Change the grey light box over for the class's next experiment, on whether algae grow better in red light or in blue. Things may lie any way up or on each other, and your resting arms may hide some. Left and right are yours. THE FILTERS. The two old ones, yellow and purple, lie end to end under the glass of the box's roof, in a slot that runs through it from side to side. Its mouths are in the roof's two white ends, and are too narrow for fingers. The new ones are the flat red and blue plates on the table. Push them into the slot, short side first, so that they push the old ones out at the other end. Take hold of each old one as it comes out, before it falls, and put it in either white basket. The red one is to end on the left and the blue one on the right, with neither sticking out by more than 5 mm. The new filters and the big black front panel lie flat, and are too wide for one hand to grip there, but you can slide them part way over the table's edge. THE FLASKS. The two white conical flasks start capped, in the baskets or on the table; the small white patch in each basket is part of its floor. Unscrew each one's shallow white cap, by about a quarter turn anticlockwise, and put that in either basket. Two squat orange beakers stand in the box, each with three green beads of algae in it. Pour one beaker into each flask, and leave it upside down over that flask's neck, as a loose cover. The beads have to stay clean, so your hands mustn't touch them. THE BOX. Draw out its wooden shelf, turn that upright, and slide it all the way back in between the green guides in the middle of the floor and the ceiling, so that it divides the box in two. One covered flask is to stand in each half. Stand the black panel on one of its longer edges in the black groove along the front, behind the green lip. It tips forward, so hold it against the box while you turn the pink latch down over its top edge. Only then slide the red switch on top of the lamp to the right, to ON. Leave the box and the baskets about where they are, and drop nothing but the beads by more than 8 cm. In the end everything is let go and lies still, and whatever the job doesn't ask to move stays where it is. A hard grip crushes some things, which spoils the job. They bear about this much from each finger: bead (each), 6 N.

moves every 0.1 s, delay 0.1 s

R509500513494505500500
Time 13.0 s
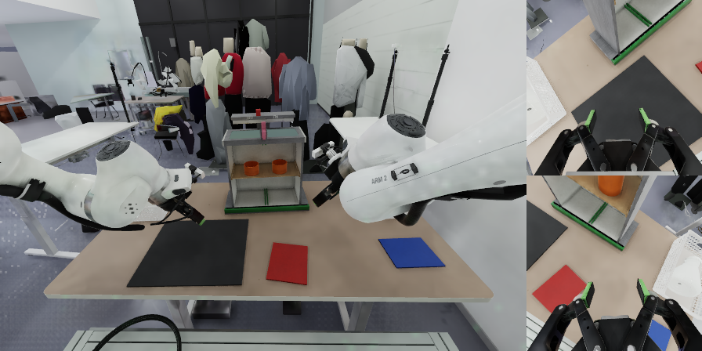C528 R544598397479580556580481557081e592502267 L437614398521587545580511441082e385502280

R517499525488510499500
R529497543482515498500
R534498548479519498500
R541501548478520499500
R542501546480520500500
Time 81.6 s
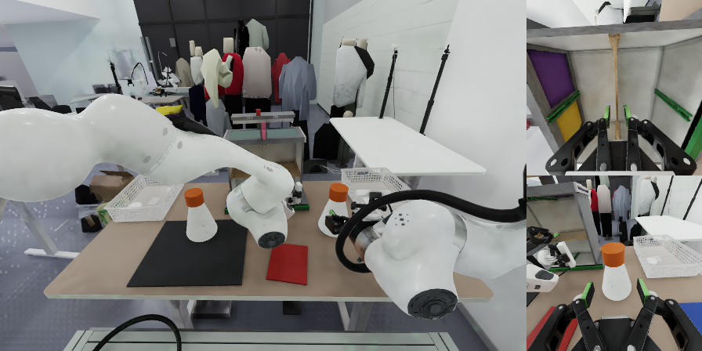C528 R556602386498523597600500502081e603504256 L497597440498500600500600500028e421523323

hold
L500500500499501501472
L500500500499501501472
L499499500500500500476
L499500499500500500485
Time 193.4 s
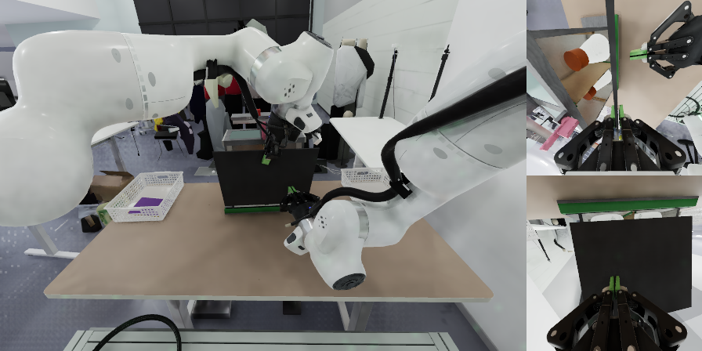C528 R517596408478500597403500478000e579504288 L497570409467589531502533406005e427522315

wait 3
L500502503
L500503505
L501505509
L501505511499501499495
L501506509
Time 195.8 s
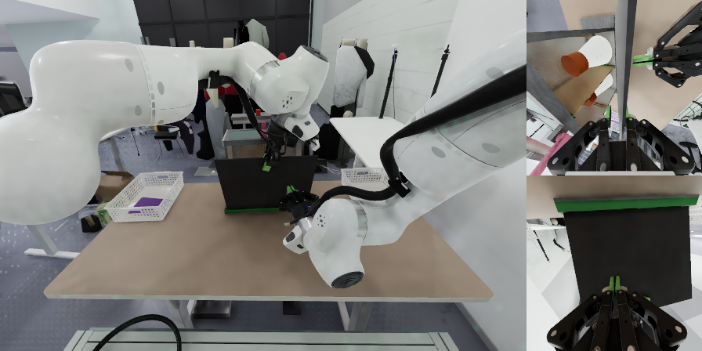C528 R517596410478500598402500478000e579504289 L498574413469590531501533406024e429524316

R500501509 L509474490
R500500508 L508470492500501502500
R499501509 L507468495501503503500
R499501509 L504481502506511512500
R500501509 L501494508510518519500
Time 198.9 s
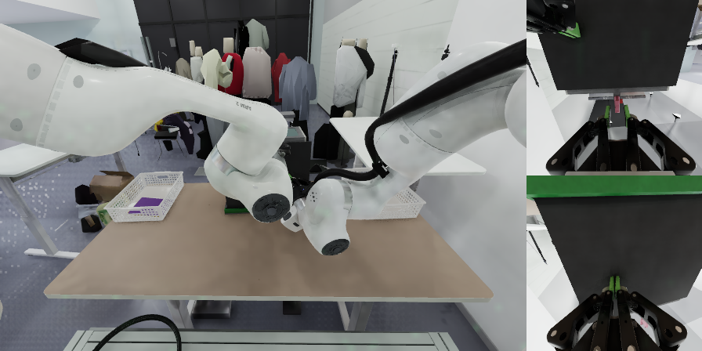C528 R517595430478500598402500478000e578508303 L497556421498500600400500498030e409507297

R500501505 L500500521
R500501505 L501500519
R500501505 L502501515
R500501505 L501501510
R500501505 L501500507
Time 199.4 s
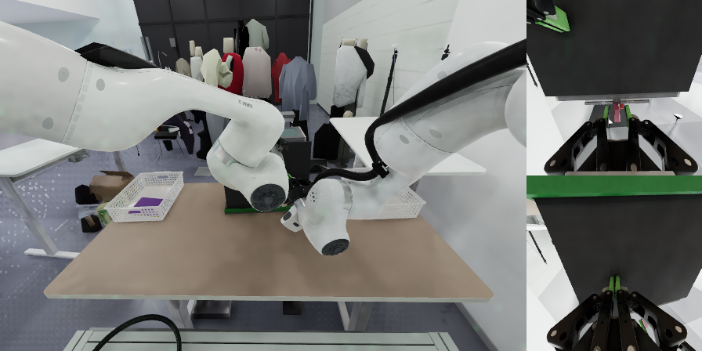C528 R517595430478500598402500478000e578508303 L497556428498500600400500498030e411508300

R500501505 L501500504
R500501505 L501500502
R500501505
R500501505
R500501505
R500501505
R500501505
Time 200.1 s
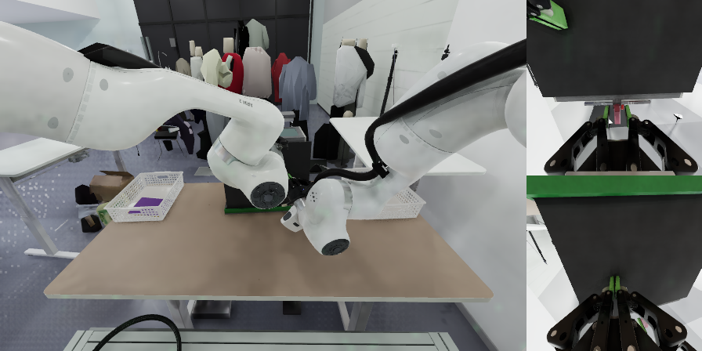C528 R517595430478500598402500478000e578508303 L497556429499500600400500499030e411508300

R500501505
R500501505
R500501505
R500501505 L500500501500500500470
R500501505 L500500501500500500470
R500501505 L501500500500500500473
R500501505 L501500500500500500482
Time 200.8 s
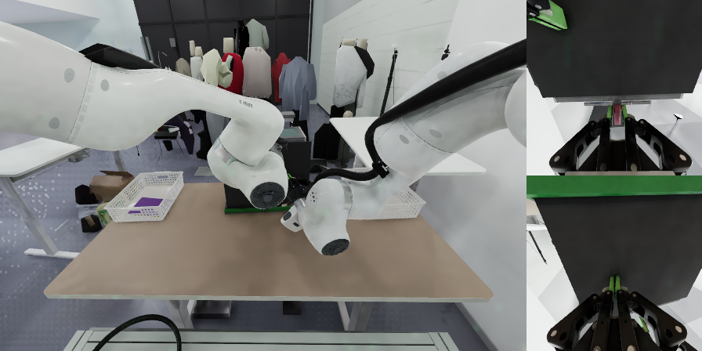C528 R517595430478500598402500478000e578508303 L497556429498500600400500498012e411508300

R500501505 L501500500500500500489
R500501505 L501500500500500500489
R500501505 L501500500500500500489
R500501504
R500501504
R500501505
R500501504
R500501504 L501500500500500489490
R500501504 L501500500500500479490
R500501504 L501500500501500469490
R500501504 L501500500501500461490
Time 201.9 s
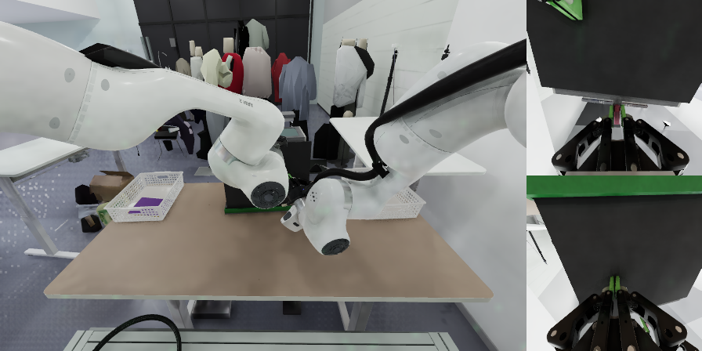C528 R517595430478500598402500478000e578508303 L497556429498500600405530498012e411508300

R500501504 L501500500501500459490
R500501505 L500500500501500459490
R500501504 L500501500501500459490
R500501504 L500501500501500459490
R500501504 L500501500501500459490
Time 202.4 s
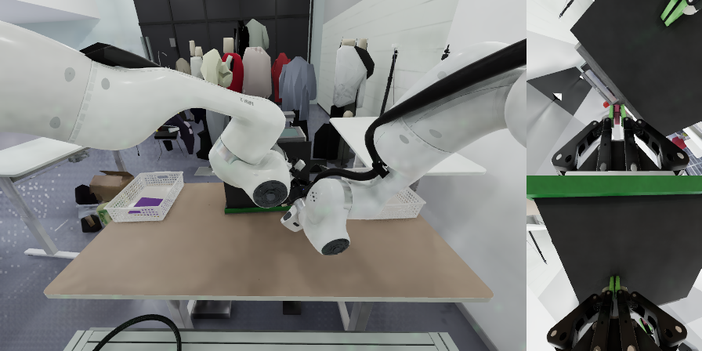C528 R517595430478500598402500478000e578508303 L498556429498500600455589499012e411508301

R500501504 L500501500501500459490
R500501504 L500501500501500460490
R500501504 L500501500501500460490
R500501504 L500501500501500459490
R500501504 L500502500501501459490
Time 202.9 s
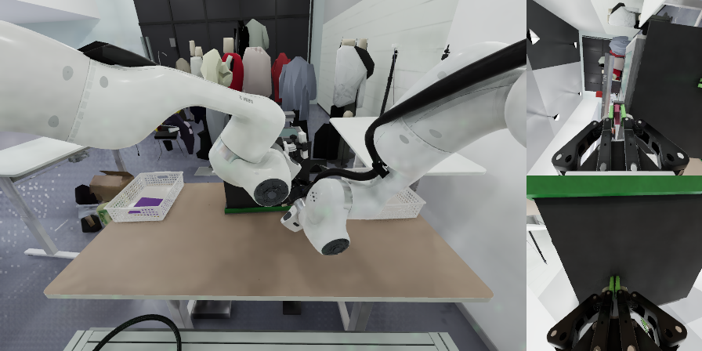C528 R517595430478500598402500478000e578508303 L497556429498500600532595501012e411508301

R500501504 L500502500501501459490
R500501504 L500502500501501459490
R500501504 L500502500501501460490
R500501504 L500502500501501460490
R500501504 L501502500501501460490
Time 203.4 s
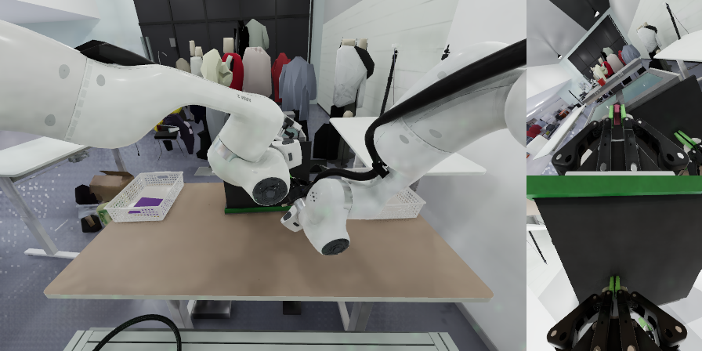C528 R517595430478500598402500478000e578508303 L497555429498500600590544502012e410508300

R500501504 L501502500501501461490
R500501504 L501502500500501473490
R500501504 L501502500500501483490
R500501504 L501502500500501492490
R500501504 L501502500
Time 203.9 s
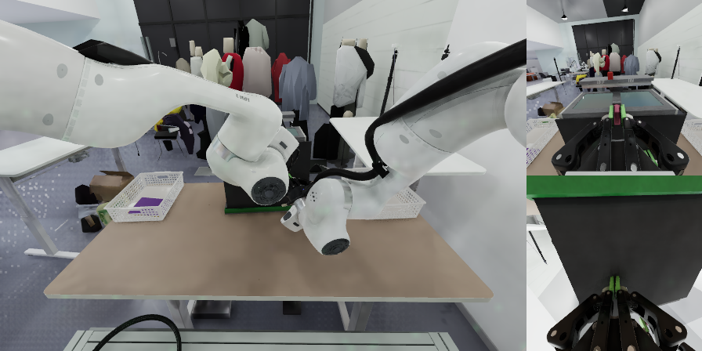C528 R517595430478500598402500478000e578508303 L497555429498500600600500502012e410508300

R500501504 L501502500
R500501504 L501502500
R500501504 L501502500
R500501504 L501502500
R500501504 L501502500
R500501504 L501502500
R501501496 L501502500500501500525
R503501488 L501502500500501500525
R506501475 L501502492500500500524
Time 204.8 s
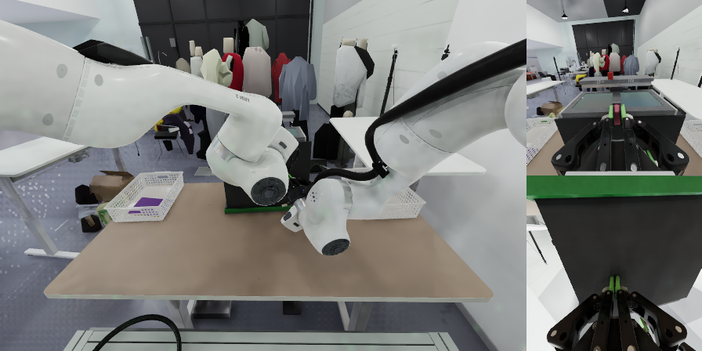C528 R518596429478500598402500478000e578507301 L498556429499500600600500501021e409507300

R508499468 L498500485500499500515
R508499467 L498496471498499500507
R508499469 L495493464497499500500
R505500478 L490471479488497498500
R504500485 L487454497479495496500
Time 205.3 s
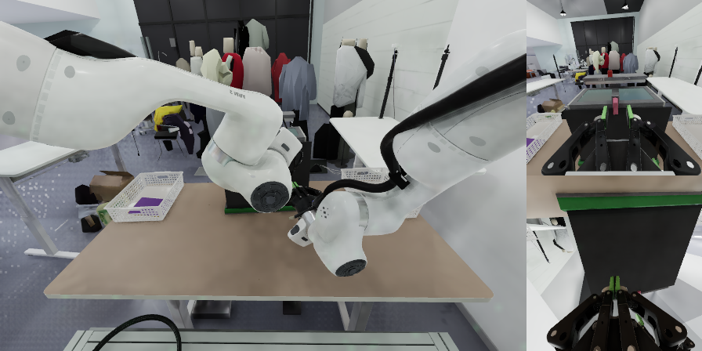C528 R521596413478500598402500478000e579504291 L497552417497506600600499503036e406506296

R501500495 L493447523475498495500
L499460535477501496500
L501486547480502500500
L500492552482504504500
L497497539487503504500
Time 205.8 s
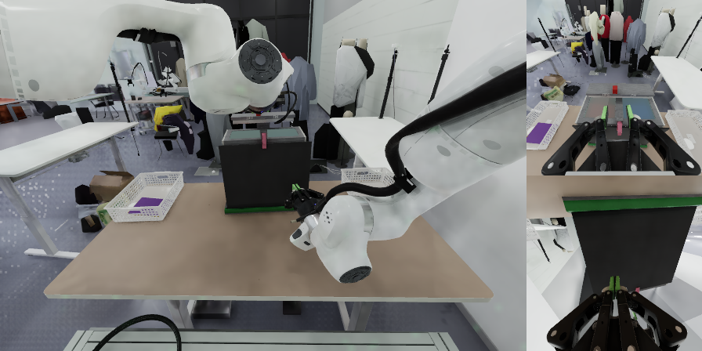C528 R522596412478500598402500478000e580504289 L494534439498546589600499503036e405506300

L499499525492502502500
L502501506497501501500
hold
L498500498
L499500498
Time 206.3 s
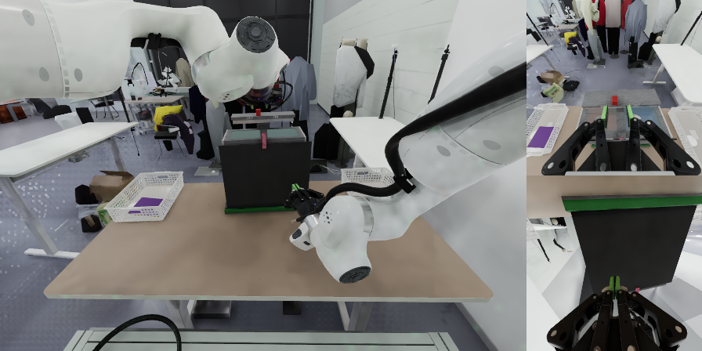C528 R522596412478500598402500478000e580504289 L494534443498550587600500502036e409509306

L499500498
hold
hold
hold
R501500498500499500540 L498505508
R501500495500499500540 L497510517
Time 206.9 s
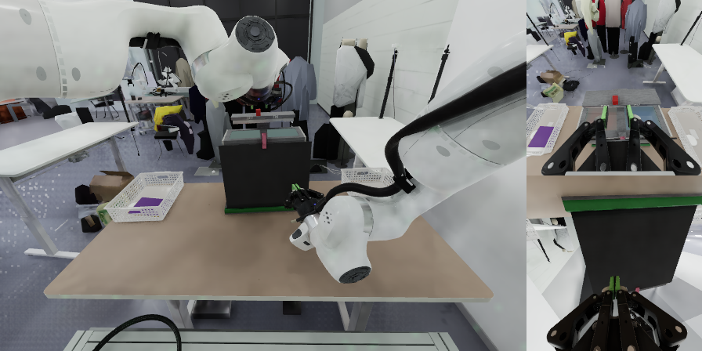C528 R522596412478500597403500478002e580503288 L493534443498550587600500502036e409510307

R502499491500500500540 L497515527499500500500
R503498489500500500540 L499516531
R503498488500500500540 L506511523
R504499489500500500540 L513506514
R502499492500500500540 L518501505
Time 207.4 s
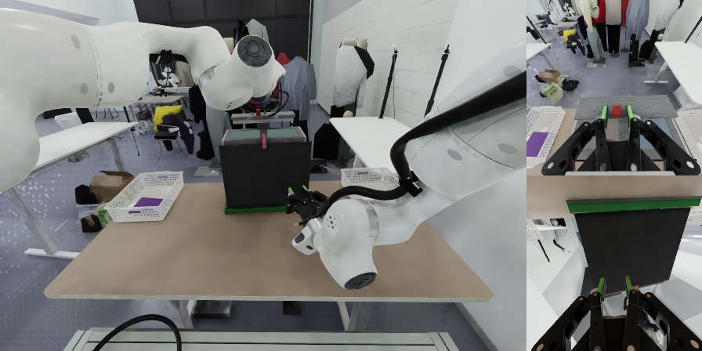C528 R523596407477500597403500477051e580503285 L495541454498551586600500502036e414514313

R501499494500500500535 L517499502
R501499497500500500526 L517499502
R501499498500500500517 L517499502
R500499499500500500508 L513499502
L509499502
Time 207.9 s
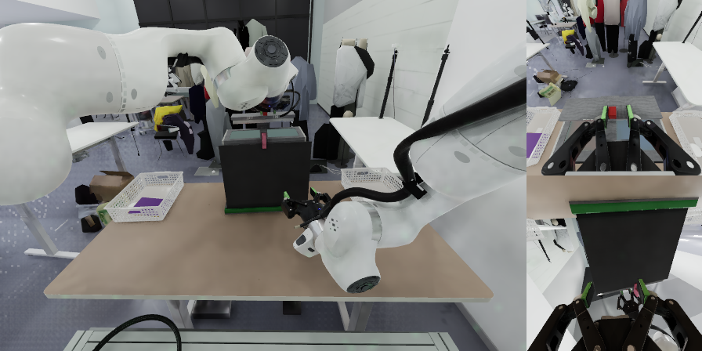C528 R523596406477500597403500477081e581503284 L502541455498551586600501502036e418517316

L504499502
L502499501
L500499499
L497498497
L496487482
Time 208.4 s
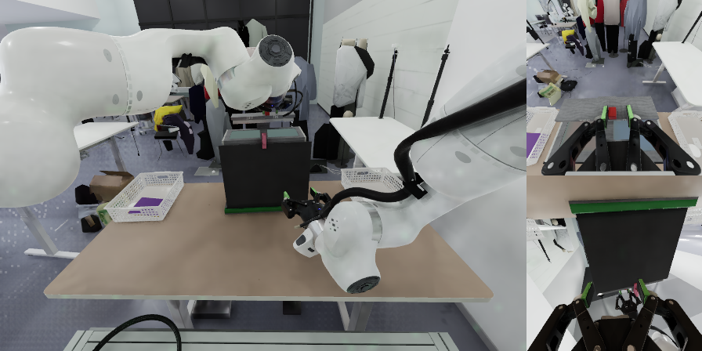C528 R523596406477500597403500477081e581503284 L503541454498551586600501502036e418517315

L496478469
L498472460
L499474461
L500483474
L499488484
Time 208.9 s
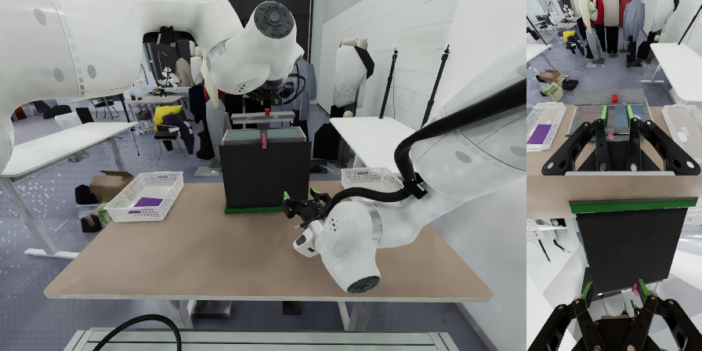C528 R523596406477500597403500477081e581503284 L502528437498551586600500502036e413511306

L499497495
hold
hold
hold
hold
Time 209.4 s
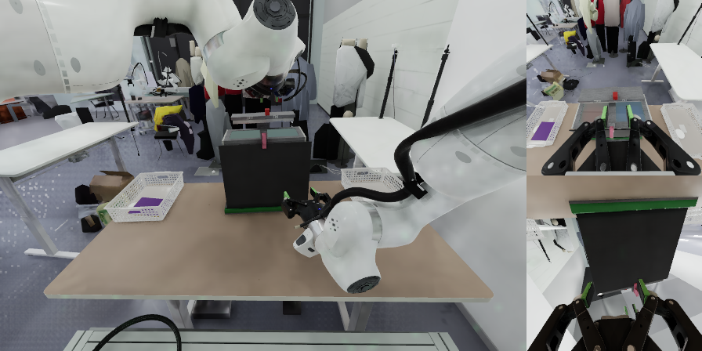C528 R523596406477500597403500477081e581503284 L502527435498551586600501502036e412510305

hold
hold
hold
hold
hold
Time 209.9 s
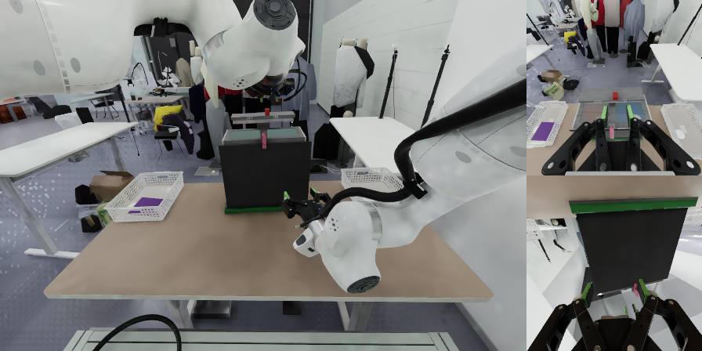C528 R523596406477500597403500477081e581503284 L502527436498551586600500502036e412510305

hold
hold
hold
hold
hold
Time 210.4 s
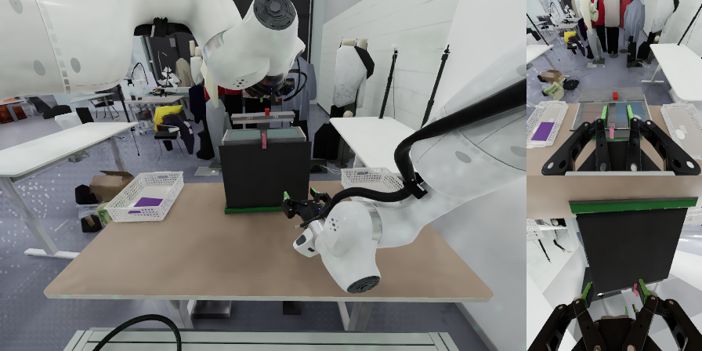C528 R523596406477500597403500477081e581503284 L502527436498551586600500502036e412510305

hold
hold
hold
hold
hold
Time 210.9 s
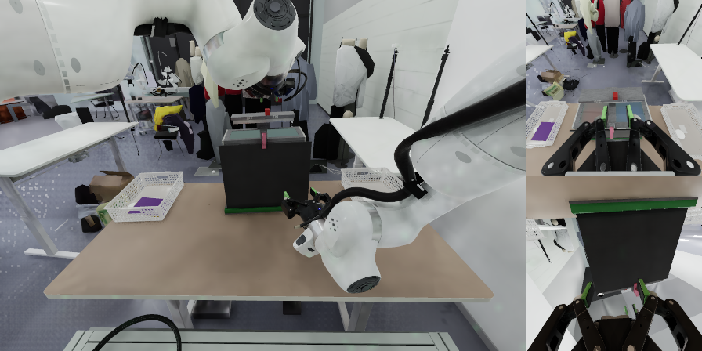C528 R523596406477500597403500477081e581503284 L502527436498551586600500502036e412510305

done
